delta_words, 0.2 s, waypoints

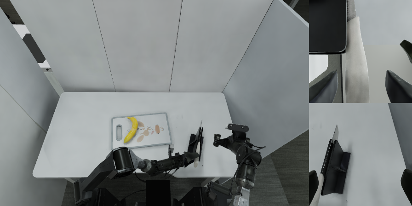R 349 777 345, 7 77 64, 99 0 -12, 99. L 220 906 300, 97 0 25, 1 -100 -1, 59. Camera 1050, 1 82 57, 100 -2 0

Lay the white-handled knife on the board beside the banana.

R right 0 open 1 L right 8 down 3 away 4 tipnear 1 tipleft 1 open 1
